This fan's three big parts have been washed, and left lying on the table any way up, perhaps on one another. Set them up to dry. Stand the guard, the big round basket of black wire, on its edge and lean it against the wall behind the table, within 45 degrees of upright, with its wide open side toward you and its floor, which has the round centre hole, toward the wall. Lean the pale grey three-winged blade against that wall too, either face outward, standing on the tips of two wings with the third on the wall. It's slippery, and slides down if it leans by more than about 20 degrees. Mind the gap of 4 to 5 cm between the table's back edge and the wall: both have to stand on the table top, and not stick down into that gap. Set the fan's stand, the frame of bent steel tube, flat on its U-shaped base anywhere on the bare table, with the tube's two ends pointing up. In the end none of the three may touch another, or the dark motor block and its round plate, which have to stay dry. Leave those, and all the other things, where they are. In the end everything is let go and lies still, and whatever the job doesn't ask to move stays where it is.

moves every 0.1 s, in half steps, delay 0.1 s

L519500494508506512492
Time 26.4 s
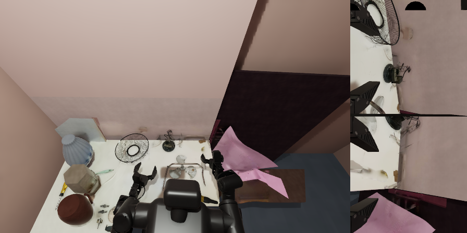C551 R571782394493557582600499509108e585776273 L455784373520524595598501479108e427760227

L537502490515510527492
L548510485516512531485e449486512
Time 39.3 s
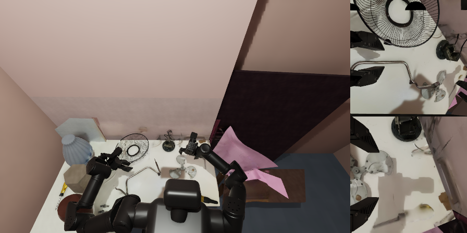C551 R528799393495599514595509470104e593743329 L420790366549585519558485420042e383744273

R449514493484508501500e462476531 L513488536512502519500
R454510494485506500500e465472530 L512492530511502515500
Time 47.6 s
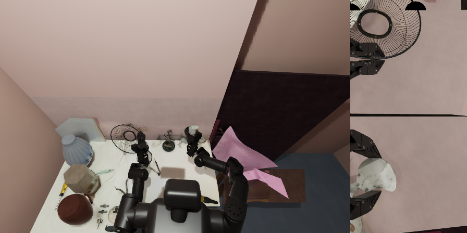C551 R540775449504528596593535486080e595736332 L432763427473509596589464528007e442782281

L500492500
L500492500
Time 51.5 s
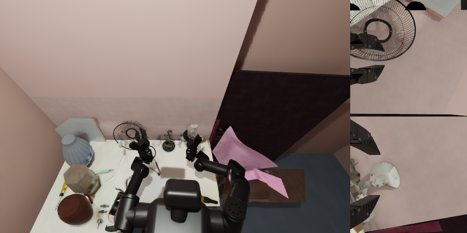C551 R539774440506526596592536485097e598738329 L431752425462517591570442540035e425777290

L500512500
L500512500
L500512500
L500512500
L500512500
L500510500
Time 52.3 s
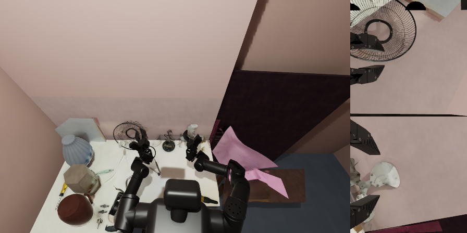C551 R539774440506526596592536485097e598738329 L431753425462518591571442541035e425777290

hold
hold
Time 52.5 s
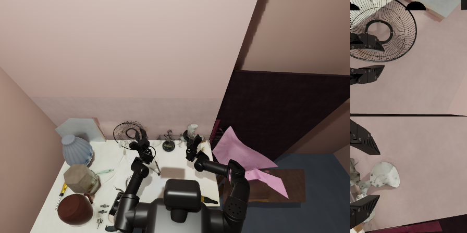C551 R539774440506526596592536485097e598738329 L431753425462518591571442541035e425777290

hold
hold
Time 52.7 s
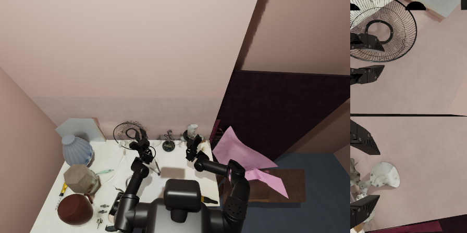C551 R539774440506526596592536485097e598738329 L431754425462518591570442541035e425777290

hold
hold
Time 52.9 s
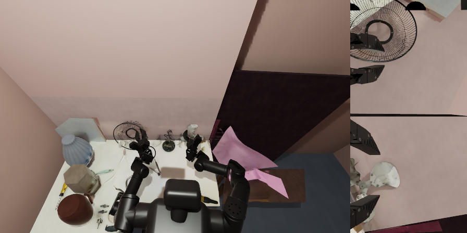C551 R539774440506526596592536485097e598738329 L431754425462518591570442541035e425777290

hold
hold
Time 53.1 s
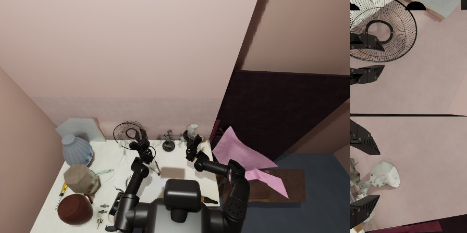C551 R539774440506526596592536485097e598738329 L431754425462518591570442541035e425777290

hold
hold
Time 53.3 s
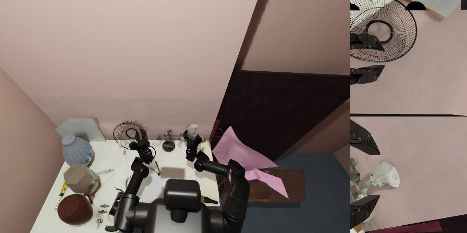C551 R539774440506526596592536485097e598738329 L431754425462518591570442541035e425777290

hold
hold
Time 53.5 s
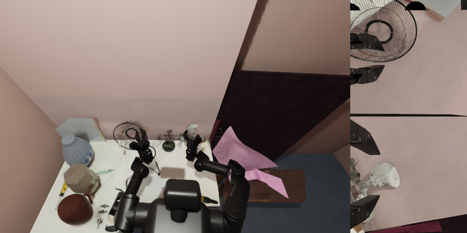C551 R539774440506526596592536485097e598738329 L431754425462518591570442541035e425777290

hold
hold
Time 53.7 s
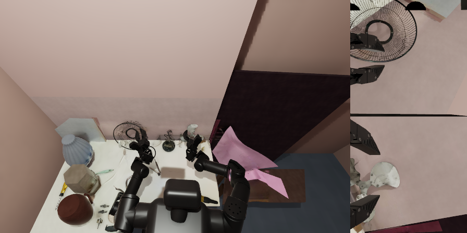C551 R539774440506526596592536485097e598738329 L431754425462518591570442541035e425777290

done
